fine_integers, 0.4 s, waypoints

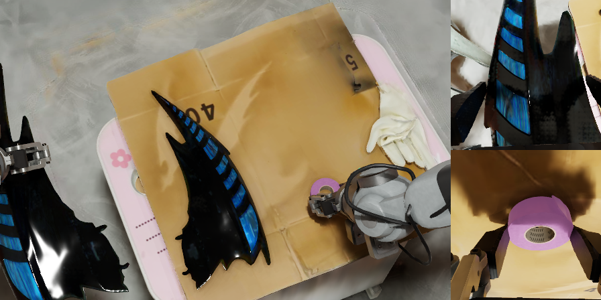R 503 -284 28, 50 0 -87, 0 100 0, 57. L 651 202 284, 45 -12 -88, -19 -98 3, 91. Camera 104 86 1271, 40 -17 -90, -39 -92 0
50339,-28426,2842,-6,26178,43,5699,65126,20211,28448,29632,-2714,7328,9100

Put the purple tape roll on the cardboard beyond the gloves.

50307,-28584,5681,-11,26193,30,1627,65124,20212,28443,29613,-2716,7327,8022
